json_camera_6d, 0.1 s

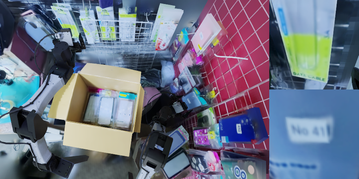R 313 86 906, 89 -39 21, 44 86 -27, 98. L -337 -282 784, -15 -87 46, 99 -11 10, 97. Camera 963, 4 -38 -92
{"right": {"position": [0.313, 0.086, 0.906], "rotation": [0.078, -0.332, -0.940, 0.439, 0.858, -0.267], "gripper": 0.098}, "left": {"position": [-0.337, -0.282, 0.784], "rotation": [0.039, -0.472, -0.880, 0.988, -0.113, 0.105], "gripper": 0.097}}

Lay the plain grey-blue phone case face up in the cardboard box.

{"right": {"position": [0.312, 0.085, 0.905], "rotation": [0.078, -0.332, -0.940, 0.439, 0.858, -0.267], "gripper": 0.092}, "left": {"position": [-0.337, -0.282, 0.784], "rotation": [0.039, -0.472, -0.881, 0.988, -0.113, 0.105], "gripper": 0.098}}
